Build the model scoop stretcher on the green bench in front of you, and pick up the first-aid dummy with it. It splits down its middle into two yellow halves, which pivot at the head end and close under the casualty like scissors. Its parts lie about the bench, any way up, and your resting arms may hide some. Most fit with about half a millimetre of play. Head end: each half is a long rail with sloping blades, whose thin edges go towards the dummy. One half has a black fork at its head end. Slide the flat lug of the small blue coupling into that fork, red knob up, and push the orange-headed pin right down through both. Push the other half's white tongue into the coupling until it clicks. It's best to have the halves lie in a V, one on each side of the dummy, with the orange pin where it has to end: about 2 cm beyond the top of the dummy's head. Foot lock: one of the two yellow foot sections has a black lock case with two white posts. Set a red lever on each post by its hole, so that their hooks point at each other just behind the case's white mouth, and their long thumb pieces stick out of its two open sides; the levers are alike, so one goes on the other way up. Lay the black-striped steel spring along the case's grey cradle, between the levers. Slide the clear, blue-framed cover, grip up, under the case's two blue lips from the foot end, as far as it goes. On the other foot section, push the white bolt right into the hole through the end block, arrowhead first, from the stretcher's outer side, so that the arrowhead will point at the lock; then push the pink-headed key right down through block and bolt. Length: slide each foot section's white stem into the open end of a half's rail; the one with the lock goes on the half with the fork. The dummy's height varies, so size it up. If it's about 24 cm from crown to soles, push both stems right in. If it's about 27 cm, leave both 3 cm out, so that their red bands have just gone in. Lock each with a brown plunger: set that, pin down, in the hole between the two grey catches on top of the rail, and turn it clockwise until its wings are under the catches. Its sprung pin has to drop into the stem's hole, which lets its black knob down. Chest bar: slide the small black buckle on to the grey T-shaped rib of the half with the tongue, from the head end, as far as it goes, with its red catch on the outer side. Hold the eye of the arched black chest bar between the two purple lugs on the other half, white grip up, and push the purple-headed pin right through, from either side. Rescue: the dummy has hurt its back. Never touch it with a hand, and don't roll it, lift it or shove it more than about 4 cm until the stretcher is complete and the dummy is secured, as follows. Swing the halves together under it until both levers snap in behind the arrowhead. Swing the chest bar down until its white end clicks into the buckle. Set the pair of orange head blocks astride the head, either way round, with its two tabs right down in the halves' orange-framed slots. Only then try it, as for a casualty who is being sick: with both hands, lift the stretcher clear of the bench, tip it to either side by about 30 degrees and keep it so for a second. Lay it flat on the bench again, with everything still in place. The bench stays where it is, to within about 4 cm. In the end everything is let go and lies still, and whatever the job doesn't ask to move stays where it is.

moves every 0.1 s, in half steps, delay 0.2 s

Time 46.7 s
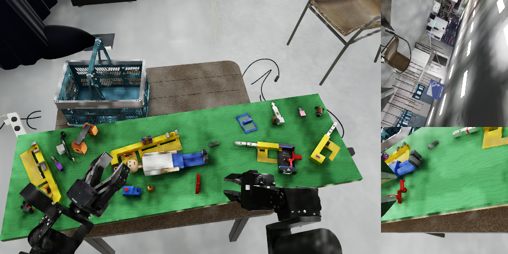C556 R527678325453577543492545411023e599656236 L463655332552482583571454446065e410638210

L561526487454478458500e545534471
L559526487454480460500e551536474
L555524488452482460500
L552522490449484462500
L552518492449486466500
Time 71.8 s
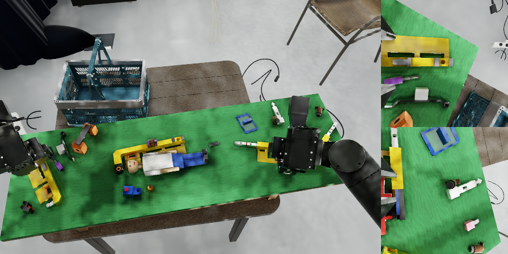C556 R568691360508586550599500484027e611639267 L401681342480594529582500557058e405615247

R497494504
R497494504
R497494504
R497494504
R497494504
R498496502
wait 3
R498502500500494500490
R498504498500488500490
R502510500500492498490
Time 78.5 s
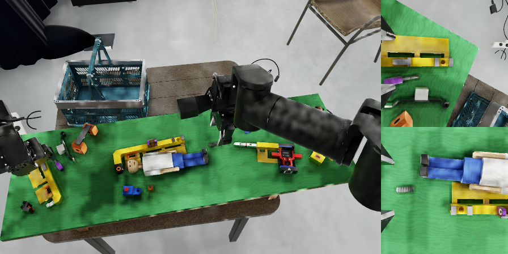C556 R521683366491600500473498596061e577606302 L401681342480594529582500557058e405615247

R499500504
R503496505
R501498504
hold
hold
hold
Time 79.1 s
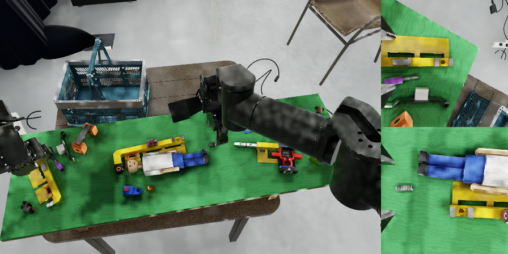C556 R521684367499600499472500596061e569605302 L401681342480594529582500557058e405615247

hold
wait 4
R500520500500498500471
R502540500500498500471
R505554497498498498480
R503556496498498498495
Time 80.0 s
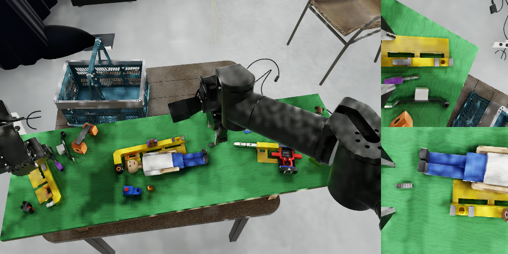C556 R521686368499600500471500596046e568606301 L401681342480594529582500557058e405615247

R501544496
R503534496
R502518498500502500466
R500508498500502500466
R500504498500500502478
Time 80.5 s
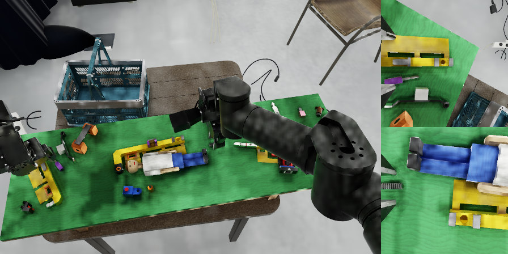C556 R521695368500600500470500595028e562610299 L401681342480594529582500557058e405615247

R500504498500500502495
R501506496
R501508496
R501508496
R501508494
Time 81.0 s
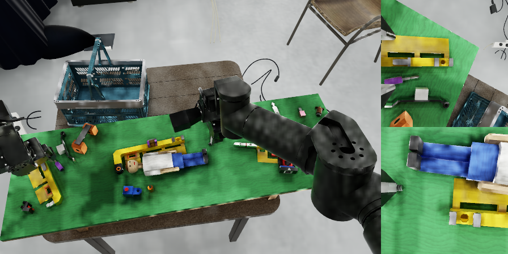C556 R521695368499600500470500595000e562610299 L401681342480594529582500557058e405615247

R501508494
R501508494
R501508494
R501508494
R501508494
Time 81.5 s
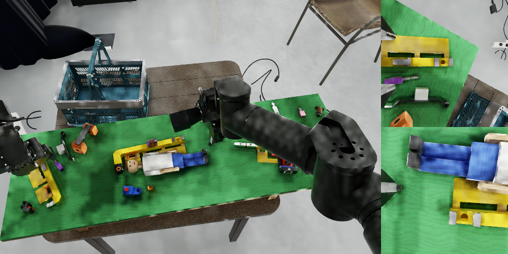C556 R521695368499600500470500595000e562610299 L401681342480594529582500557058e405615247

R501508494
R501508494
R501506494
R501506494
R501506496
R501506496
R501506496
R501506496
R501506496
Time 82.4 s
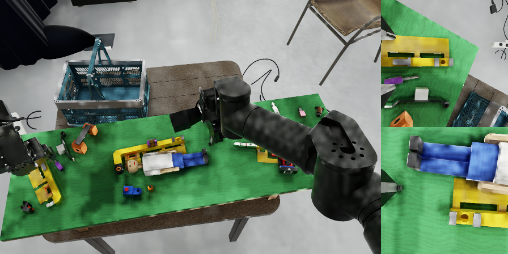C556 R521695368499600500470500595000e562610299 L401681342480594529582500557058e405615247

R501506496498500500533
R501506496498500500533
R501506496498500500526
R500502498500500500509
hold
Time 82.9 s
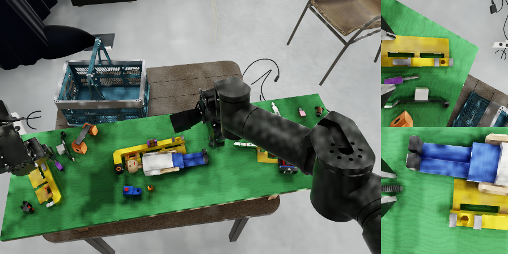C556 R521696368500600499470500595028e562611299 L401681342480594529582500557058e405615247

hold
hold
hold
R500490500
R500478500
R500460502
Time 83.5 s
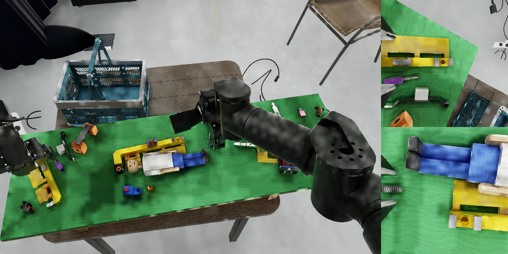C556 R521696367500600499470500595033e563610299 L401681342480594529582500557058e405615247

R499450504
R497446504
R497446504
R500466502
R500486502
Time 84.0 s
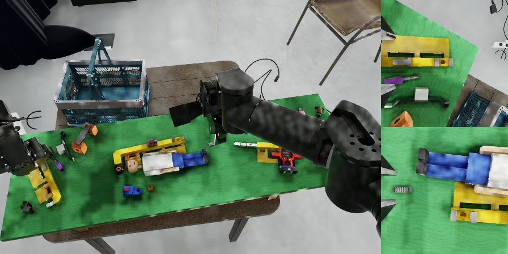C556 R521687367500600499470501595033e568606301 L401681342480594529582500557058e405615247

hold
hold
hold
R498518502
R497540506500498500500
R498554502
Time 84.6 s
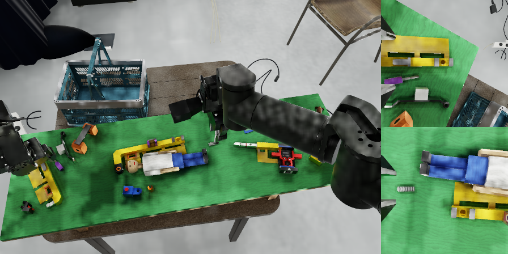C556 R521684368500600500470500595033e568605301 L401681342480594529582500557058e405615247

R500552500498498500500
R500540498
R502530498
R502516500500500500467
R500506500500500500467
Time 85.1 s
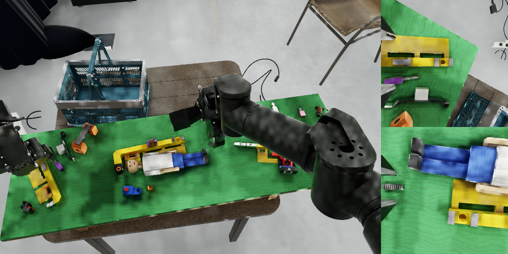C556 R521695368499600499468501595033e562609299 L401681342480594529582500557058e405615247

R498502500502500500478
R498504500500500500495
R498504498
R500504498
R501504496
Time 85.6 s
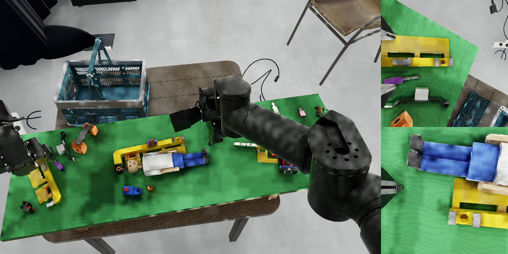C556 R521695368499600499468501595004e560610299 L401681342480594529582500557058e405615247

R501506496
R501506496
R501506496
R501506496
R501506496
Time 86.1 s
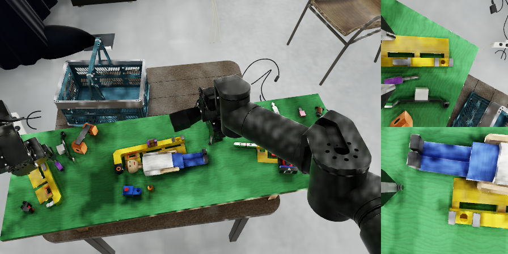C556 R521695368499600499468500595000e560610299 L401681342480594529582500557058e405615247

R501506496
R500504498
R500504498
R501504496
R501504496
R500504498
R500504498
R501504496
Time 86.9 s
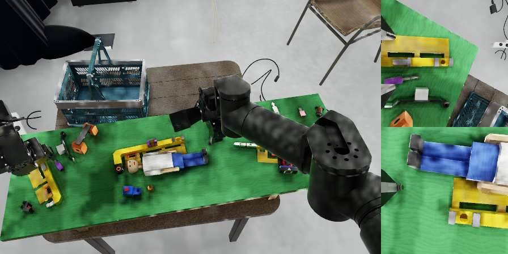C556 R521695368499600499468500595000e560610299 L401681342480594529582500557058e405615247

R501504496
R500504498
R500504498
R501504496
R501504496
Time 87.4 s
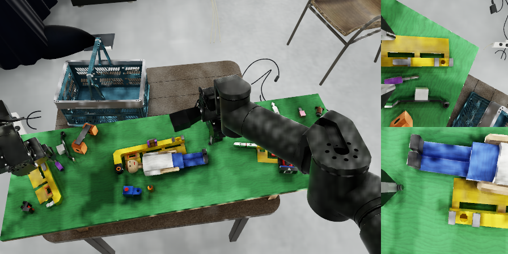C556 R521695368499600499468501595000e560610299 L401681342480594529582500557058e405615247

R500504498
R500504498
R501504496
R501504496500500500533
R500504498500500500533
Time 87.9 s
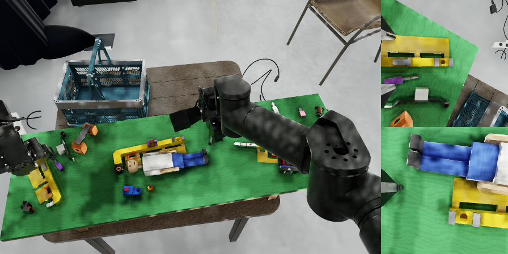C556 R521695368499600499468501595000e560610299 L401681342480594529582500557058e405615247

R500506498500500500526
R500500502500500500509
R498496502
R498496502
R500496502
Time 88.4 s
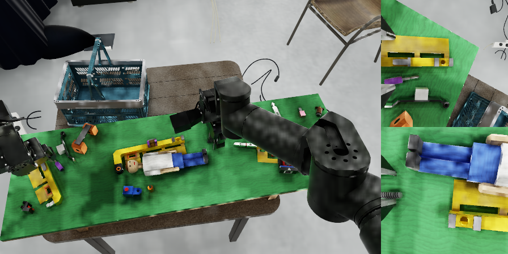C556 R521697368499600499468501595032e560610299 L401681342480594529582500557058e405615247

R500496502
R500486502
R500474502
R499456506
R499448506
R499444506
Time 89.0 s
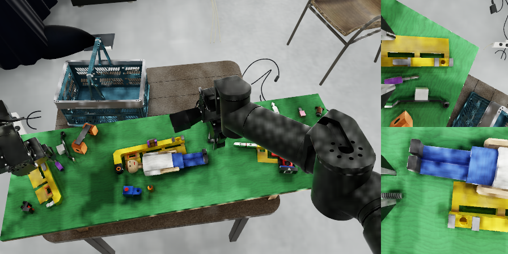C556 R521694367500600498468502595033e562609299 L401681342480594529582500557058e405615247

R499444506
R497462506
R499482506
R499494504
R499494504
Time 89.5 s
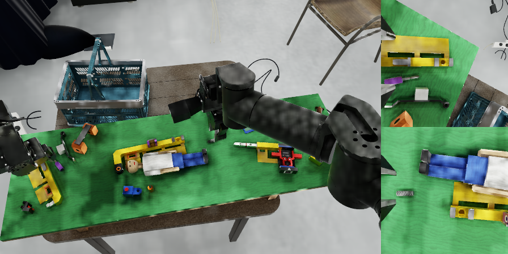C556 R521684368500600499468501595033e568604302 L401681342480594529582500557058e405615247

R500494502
R498494502
R500494502
R499494504
R501494504
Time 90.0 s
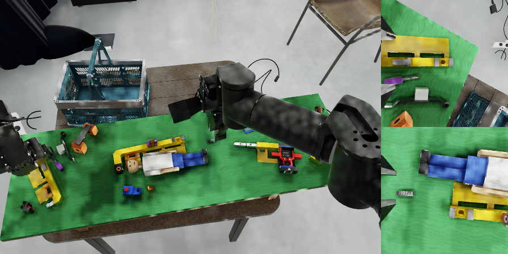C556 R521684367499600499468501595033e568604302 L401681342480594529582500557058e405615247

R499494504
R499494504
R499494504
R499494504
R499482504501504506507
R501472504500508514507
R505472507500516528514
R507478505500522538511
R514488504497528546517
R516494503496530550512
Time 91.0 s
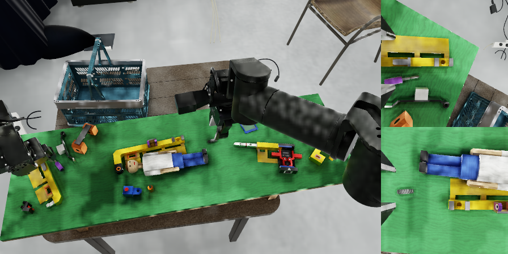C556 R521680368485599499476498597044e576604302 L401681342480594529582500557058e405615247

R516498503496532552511
R516500503496532552505
R512504504495528546500
R510506504495526542500
R498510502497520530500e523542471
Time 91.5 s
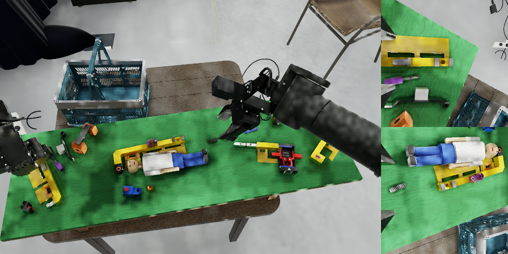C556 R524679369444583505504497600061e596612296 L401681342480594529582500557058e405615247

R498514502499514520500
R490506500500506510500
hold
R499496504
R499496504
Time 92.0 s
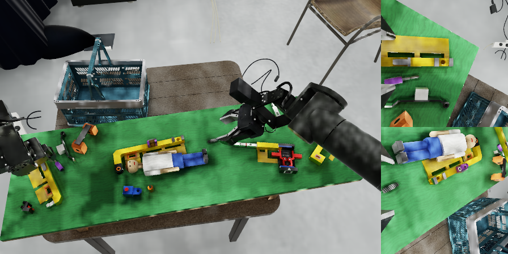C556 R524682369430571512517501599061e601620291 L401681342480594529582500557058e405615247

R499496504
R499496504
R499496504
R499496504
R502498502
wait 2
R500516502500500500494
R496532501500500500494
R488546498498500500495
R482550497
R478544499
R478536500
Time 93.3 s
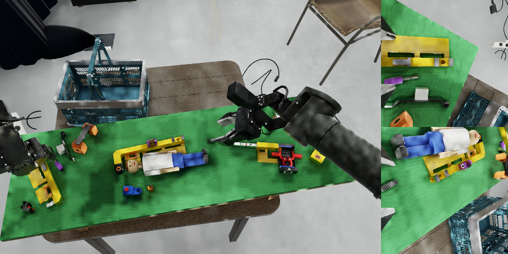C556 R522687370430570512517500598056e597622291 L401681342480594529582500557058e405615247

R482526501
R486520500
R492510499500500500460
R496504497500498500460
R500502498500498500460
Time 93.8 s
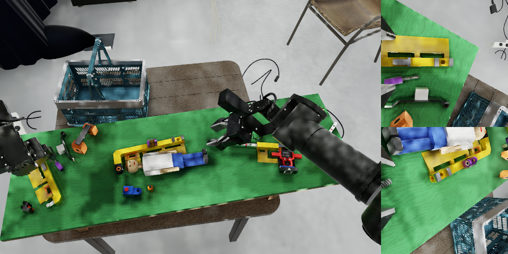C556 R518693371430570512518501598050e590624292 L401681342480594529582500557058e405615247

R500504498500500500475
R500502498500500500488
R500502498500500500491
R500502498500500500491
R500502498500500500491
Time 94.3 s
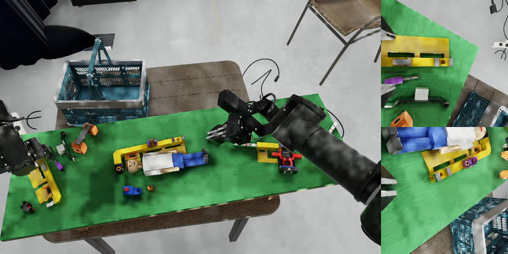C556 R517694371430570512517500598009e591624291 L401681342480594529582500557058e405615247

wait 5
R504484490
R509466483
R523460457
R533468430
R540488415
R536498417
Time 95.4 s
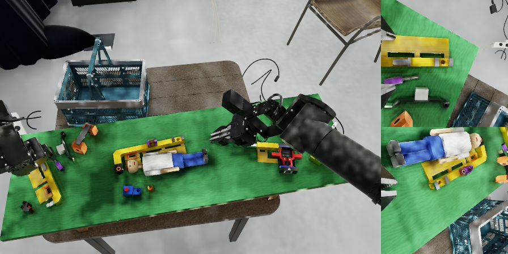C556 R521688365430570513518500598009e600623289 L401681342480594529582500557058e405615247

R523516443
R513526470
R502516490
R502506498
hold
